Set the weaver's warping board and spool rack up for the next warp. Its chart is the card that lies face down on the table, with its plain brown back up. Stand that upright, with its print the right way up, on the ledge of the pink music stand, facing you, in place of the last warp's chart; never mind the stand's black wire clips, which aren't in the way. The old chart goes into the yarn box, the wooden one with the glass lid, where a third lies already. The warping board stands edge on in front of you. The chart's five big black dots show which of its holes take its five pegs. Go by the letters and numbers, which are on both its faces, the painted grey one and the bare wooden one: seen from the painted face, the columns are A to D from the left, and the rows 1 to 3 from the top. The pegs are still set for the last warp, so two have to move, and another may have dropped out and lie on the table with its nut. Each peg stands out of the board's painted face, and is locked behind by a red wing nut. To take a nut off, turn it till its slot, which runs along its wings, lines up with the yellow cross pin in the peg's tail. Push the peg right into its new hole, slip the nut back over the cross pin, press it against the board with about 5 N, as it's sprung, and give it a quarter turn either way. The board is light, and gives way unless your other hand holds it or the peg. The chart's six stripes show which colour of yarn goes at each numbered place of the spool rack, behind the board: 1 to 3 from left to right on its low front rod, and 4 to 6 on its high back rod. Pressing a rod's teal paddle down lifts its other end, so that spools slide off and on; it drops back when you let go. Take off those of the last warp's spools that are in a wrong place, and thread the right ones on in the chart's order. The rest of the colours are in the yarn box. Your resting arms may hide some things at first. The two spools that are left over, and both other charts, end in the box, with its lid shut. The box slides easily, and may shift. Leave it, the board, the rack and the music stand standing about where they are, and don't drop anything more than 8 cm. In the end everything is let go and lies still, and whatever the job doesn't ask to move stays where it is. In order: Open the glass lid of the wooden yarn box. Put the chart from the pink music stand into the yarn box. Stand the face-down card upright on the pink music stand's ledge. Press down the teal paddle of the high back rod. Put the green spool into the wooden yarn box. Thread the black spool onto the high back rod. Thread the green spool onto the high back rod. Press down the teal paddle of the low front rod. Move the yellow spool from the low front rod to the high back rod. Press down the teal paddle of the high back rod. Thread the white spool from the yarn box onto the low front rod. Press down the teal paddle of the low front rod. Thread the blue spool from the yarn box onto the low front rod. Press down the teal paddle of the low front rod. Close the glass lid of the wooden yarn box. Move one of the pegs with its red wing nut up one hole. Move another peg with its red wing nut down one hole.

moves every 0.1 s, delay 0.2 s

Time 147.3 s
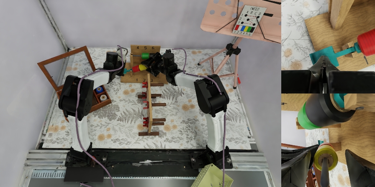C560 R511700414444538573548587492060 L478708413532558575592500461000

R500496501 L500510494496500500500
R500498501 L500510494496500500500
L499510494496500500500
L499510494496500500500
L499510494496500500500
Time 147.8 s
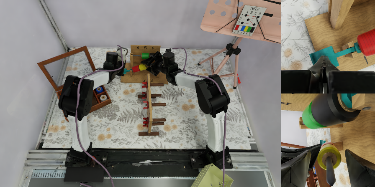C560 R511699414443537574548587493060 L478708413532558575592500461000

R500501501501500500461 L500510494496500500500
R501501501501500500461 L500510494496500500500
R500501501501500500472 L500510494496500500500
R499498501502500501484 L499510494496500500500
R499498501501500501484 L499510494496500500500
R500499501501500501484 L499510494496500500500
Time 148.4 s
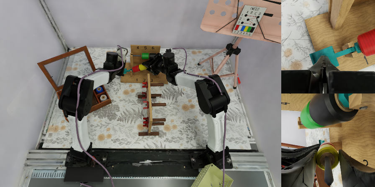C560 R511699414444538574549587493037 L478709413531558575592500461000

R506498498500498500490 L500510494496500500500
R511496494499496499490 L500510494496500500500
R520492493499496499490 L500510494496500500500
R528488493499497499490 L499510494496500500500
R533485492498498499490 L499510494496500500500
R533485492498498498490 L499510494496500500500
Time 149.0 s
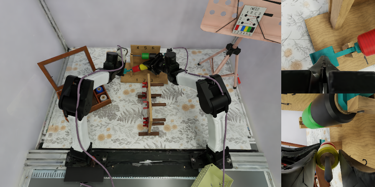C560 R513698413442537573548587493037 L478709413531558575592500461000

R532486491498497498490 L500510494496500500500
R532486491498497498490 L500510494496500500500
R532486491498497499490 L500510494496500500500
R531486491498497499490 L499510494496500500500
R531484492497499500490 L499510494496500500500
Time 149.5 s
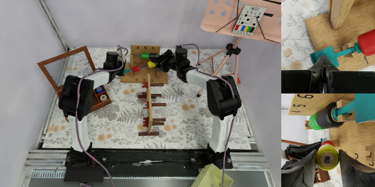C560 R525691413442537573548587493037 L478709413531558576592500461000

R531481494497500502490 L499510494496500500500
R525468499499504508490 L500510494496500500500
R520455505502507515490 L500510494496500500500
R492444496502506524490 L500510494496500500500
R465438487502503532490 L500510494496500500500
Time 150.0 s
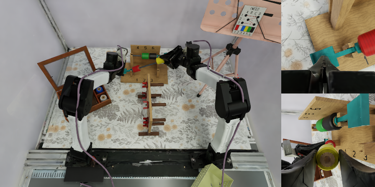C560 R536682414443534575545589493037 L478709413531557576592500462000

R443454481499498534490 L499507490494500501500
R428470480496493533490 L497505487492500501500
R437493486494493526490 L497498486491500501500
R454516494491495518490 L496493485491500502500
R477530504490498509490 L504478487492499496500
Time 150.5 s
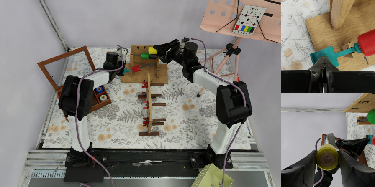C560 R520660408433508574511599499037 L478709413531558575592500462000

R492532508490501503490 L511464490494499489500
R499524508493502501490 L520445498498496477514
R500518507495502500490 L529426507502494465508
R500519507495502499490 L537415512503493454518
R500521507495502499490 L541404516505492446509
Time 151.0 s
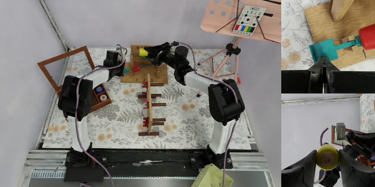C560 R511661406429503570500600495037 L477709410529565570594494466006

R500521507495502498490 L539392520507492442521
R500520507495502498490 L535383522508492439513
R500516505496502499490 L531376520508494439520
R501509503497501499490 L529373516508497439512
R501503501 L525375508506500440513
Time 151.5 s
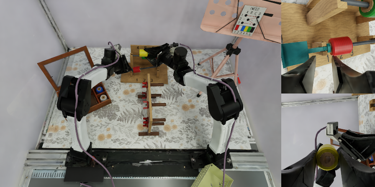C560 R510664407429505571500600492037 L488701410548556567583445487032

L521378500505504440506
L515391492501507444508
L509404484498509448505
L503419482498510457508
L499432482499510464506
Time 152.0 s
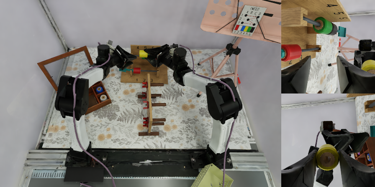C560 R511666408430507571500600490037 L495683412568530567537407504049

R500498500 L497442485503508474500
R500497500 L496450489506506482500
R500497500 L497454492509505488500
R500497500 L498456494511504492500
R500497500 L498457496512504494500
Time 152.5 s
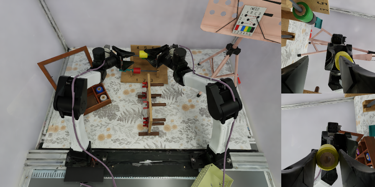C560 R511667408430508571501599489037 L494676409576516563506402519056

R500497500 L498459496513504495500
R500497500 L498459496513504495500
R500497500 L498459496513503495500
R500497500 L498461497513503496500
R500497500 L499465498512502497500
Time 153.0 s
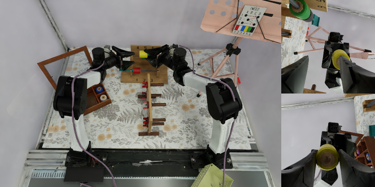C560 R511667408430508571501599489037 L495675408578514561503402519056

R500498500 L500469498511501498500
L500473499509500499500
L500478500507500499500
L500487501504500500500
L500496502
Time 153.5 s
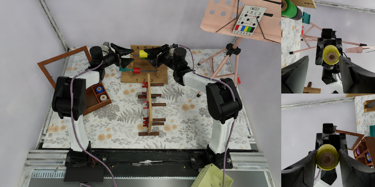C560 R511666408430508571500599490037 L494668407579507561500401511056

L500503502
L500505501
L500505501
L500506501
L500505501
L500505501
L500504501
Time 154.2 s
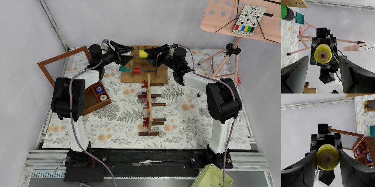C560 R511666408430508571500599490037 L494664407579504561500400508056

L500503501
L500502501
L500502501
hold
hold
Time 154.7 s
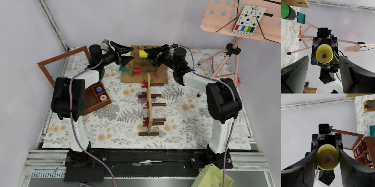C560 R511666408430508571500599490037 L494665407579505561500400509056

L505501503500498500500
L511501506500496499500
L519501504500496499500
L526500503
L531501498500501499500
L529500496500503499500
L519502498
L510506501
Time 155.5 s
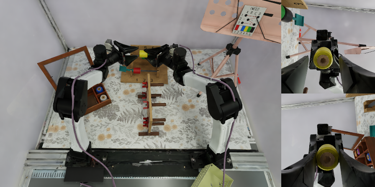C560 R511666408430508571500599490037 L500664408578505562500400508056

L506508502
L506508502
L506508502
L506508502
L506508501
L505507500
L503504500
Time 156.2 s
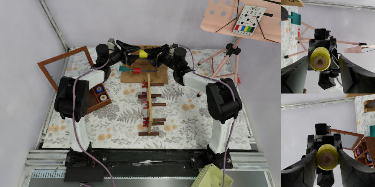C560 R511666408430508571500599490037 L503664408579504562500400507056

hold
hold
L499499500501500500465
L499499499501500500465
L499499499501500500475
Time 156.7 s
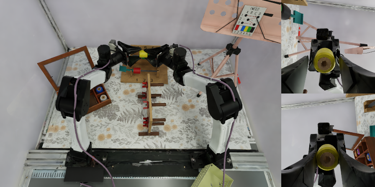C560 R511666408430508571500599490037 L504665408579505561500400509052

L499499500501500500485
L499500499501500500485
L499499499500500500485
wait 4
R500500500501500500517
R500500500500500500517
R500500500500500500516
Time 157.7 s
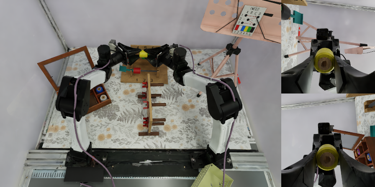C560 R511666408430507571500599490038 L504665408579505561500400509037

hold
hold
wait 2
R512512499500500494500
R524524499499500488500
R535534510501505476492 L492517497495502506490
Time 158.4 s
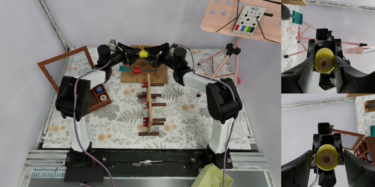C560 R511666408430507571500600490054 L504665408579505561500400508037

R542541519501509467492 L483534495489504512490
R534534525504508458481 L471526509491504518490
R526522529508506453487 L460509525496502521490
R523513529510503450478 L457492538502503523490
R526523525508502447486 L461493541504504524490
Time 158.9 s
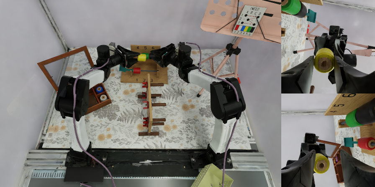C560 R522673414439522576527596494038 L500671408579517559509402516037

R530543518502500444481 L465512536501505526490
R533558513498499443490 L467528531498505527490
R535563507495497442491 L476532527499505523490
R537560502494495442500 L484527525501505519490
R537553499494493444500 L492522514500504512490
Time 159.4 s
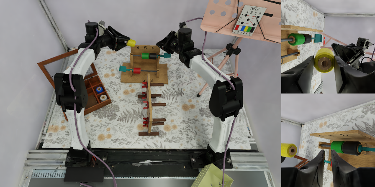C560 R530668425457535583574567510011 L486662426573529562535406503037

R537547497493491447500 L496517507499503507490
R530541495493491455492 L496514500498502504490
R524536495492492462492 L496509501499501503490
R515531495492494472500 L497507502
R509526496493495480500 L497507502
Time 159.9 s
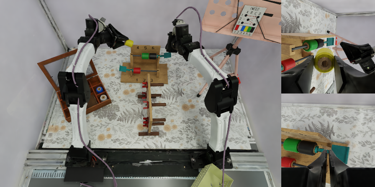C560 R543676427477553582597518516002 L484666430571536560545411501037

R503524495494497488500 L497506503
R499522495494498493500 L497506503
R497521495494499495500 L497505503
R497521495494499496500 L497505503
R495523500497499497500 L497504502
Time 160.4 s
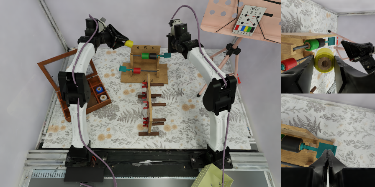C560 R546677428483557580598501520000 L484667430571537559546411500037

R494525504500499499500 L497502501
R494534504 L498499501
R494543502498499498500 L498498501
R495545498496499498500 L499498501
R496543498496499498500
